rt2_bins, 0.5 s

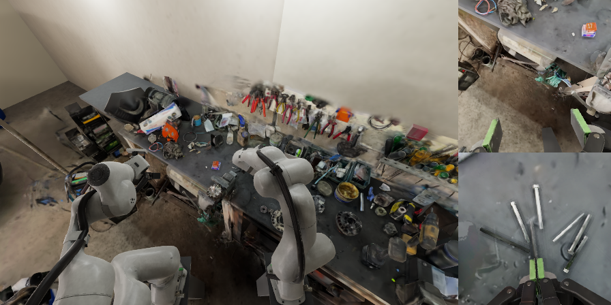R 616 -144 21, 22 27 -94, 77 -64 0, 4. L 356 357 399, 50 0 -86, -1 -100 -1, 88. Camera -125 -31 1152, 63 -1 -78, -4 -100 -2

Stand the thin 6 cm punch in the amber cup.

0 128 127 144 128 128 128 254 128 128 128 128 128 128 0
